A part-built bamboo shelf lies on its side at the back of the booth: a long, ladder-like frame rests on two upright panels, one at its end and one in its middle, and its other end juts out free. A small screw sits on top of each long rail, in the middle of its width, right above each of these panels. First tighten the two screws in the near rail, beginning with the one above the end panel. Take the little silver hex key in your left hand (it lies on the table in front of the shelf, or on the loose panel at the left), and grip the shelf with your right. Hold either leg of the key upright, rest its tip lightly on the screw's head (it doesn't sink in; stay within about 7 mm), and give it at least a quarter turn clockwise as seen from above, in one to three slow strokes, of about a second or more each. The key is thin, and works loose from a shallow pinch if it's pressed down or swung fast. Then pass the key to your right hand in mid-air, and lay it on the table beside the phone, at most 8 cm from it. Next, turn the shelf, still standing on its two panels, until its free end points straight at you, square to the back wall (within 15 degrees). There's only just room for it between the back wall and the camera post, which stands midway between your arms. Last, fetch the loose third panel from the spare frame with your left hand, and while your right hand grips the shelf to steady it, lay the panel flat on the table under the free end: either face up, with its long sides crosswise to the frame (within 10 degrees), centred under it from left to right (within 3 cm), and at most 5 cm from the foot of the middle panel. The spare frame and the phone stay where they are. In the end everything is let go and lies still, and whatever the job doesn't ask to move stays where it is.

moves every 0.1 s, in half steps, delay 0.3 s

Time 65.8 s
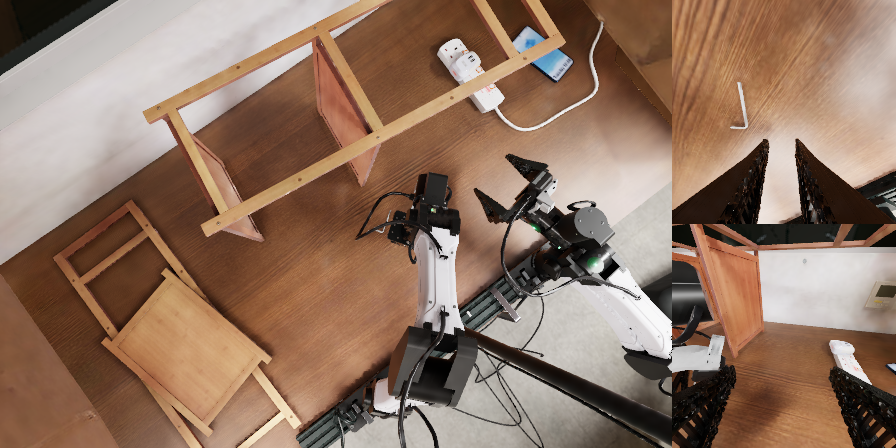C583 R587696298429509570570497571094 L547730268498600499595501468030

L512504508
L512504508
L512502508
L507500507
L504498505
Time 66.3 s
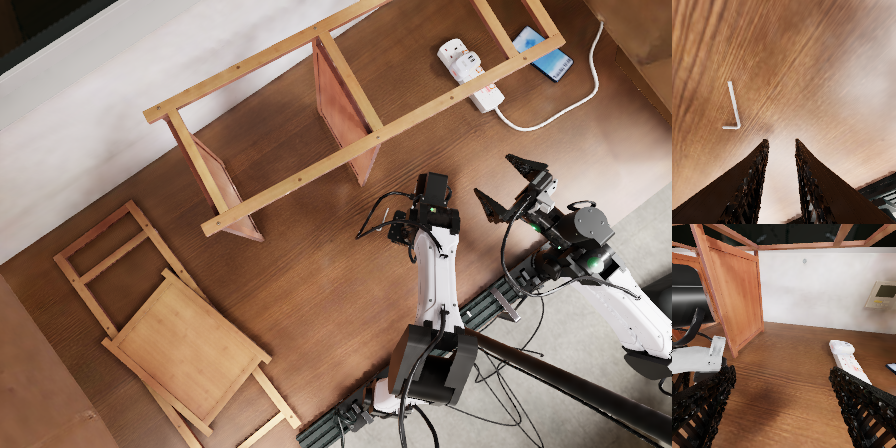C583 R587696298429509570570497571094 L547731268499600498595501467030

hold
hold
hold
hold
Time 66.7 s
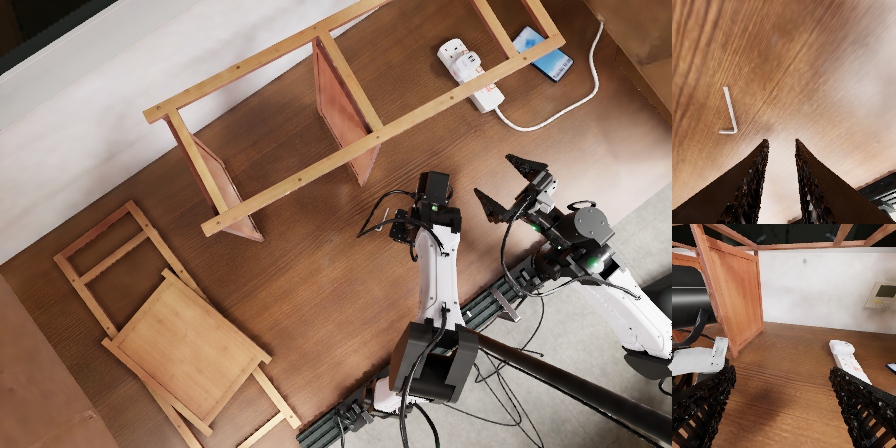C583 R587696298429509570570497571094 L548731269500600499594500467030

L487500508500502500500
L477498516500504500500
L458496527
L436494531
L446496519
L454508515
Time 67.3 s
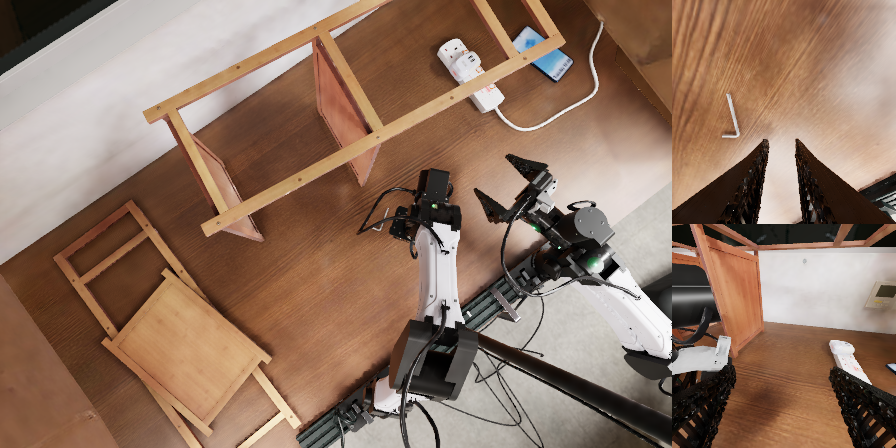C583 R587696298429509570570497571094 L548731271500600500594500465030

L461518512
L462522510
L466526504494500501500
L478524504
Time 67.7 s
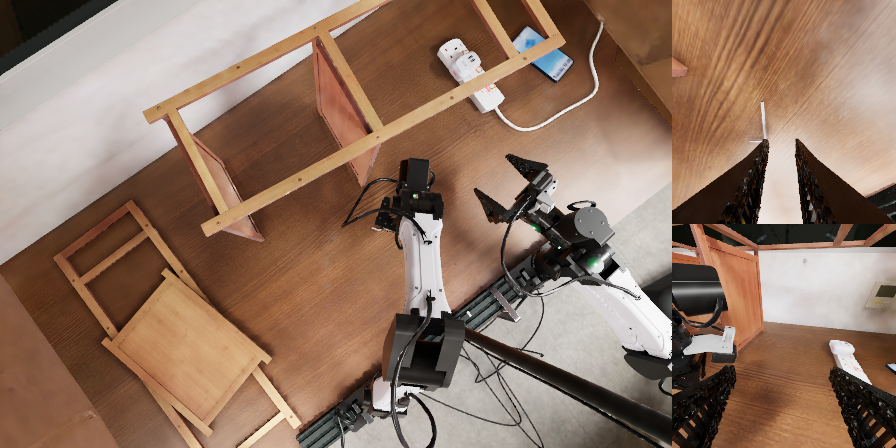C583 R587696298429509570570497571094 L541731276500600501594500465030

L485524504
L487520501
L488520497
L487522494
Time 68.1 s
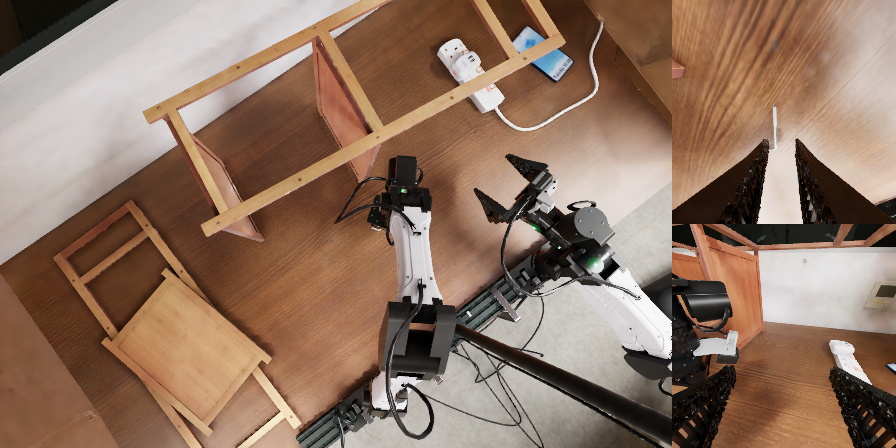C583 R587696298429509570570497571094 L537735277500600498594499465030

L488520489496496502500
L487522484494496501500
L487524484494496501500
L486522481494496501500
